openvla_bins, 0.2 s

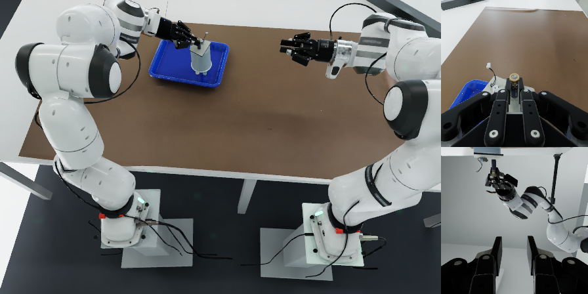R 222 -353 1032, -99 -14 6, -15 89 -43, 30. L -94 -415 1162, 87 19 45, 4 89 -45, 14. Camera 1073, 1 -44 -90

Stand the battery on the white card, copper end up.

128 128 128 128 128 128 88 128 128 128 128 128 128 0
